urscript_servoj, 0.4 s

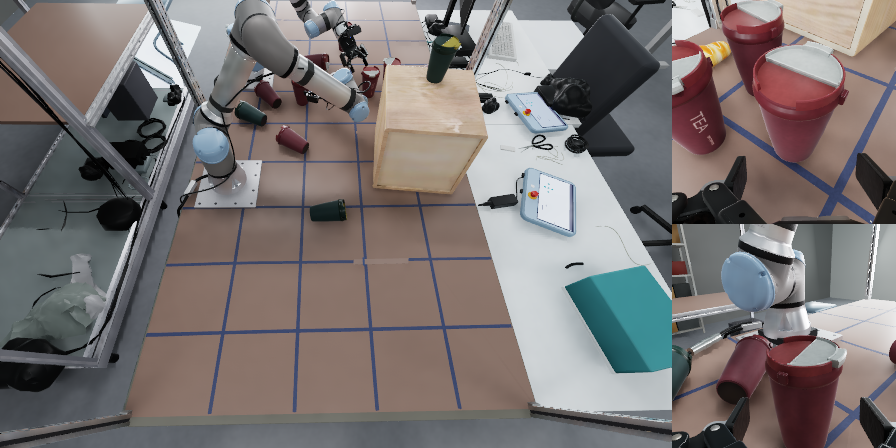R joints 107 -53 94 -66 -33 -157, 339 102 120, -72 66 -22, 68 73 -1, 89. L joints -64 -113 -129 -14 37 73, 590 274 103, 48 -64 -59, -80 -60 0, 88. Camera 422 -1121 993, 2 48 -87, 100 -2 1
servoj([1.8620, -0.9216, 1.6446, -1.1520, -0.5823, -2.7453]) # right
rq_move(0) # right
servoj([-1.1167, -1.9740, -2.2538, -0.2529, 0.6495, 1.2675]) # left
rq_move(1) # left

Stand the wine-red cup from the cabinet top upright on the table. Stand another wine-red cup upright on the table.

servoj([1.8200, -1.3218, 1.5705, -1.3364, -0.9438, -2.2361]) # right
servoj([-1.1813, -1.5893, -2.2358, -0.7422, 1.3170, 0.9925]) # left
rq_move(0) # left
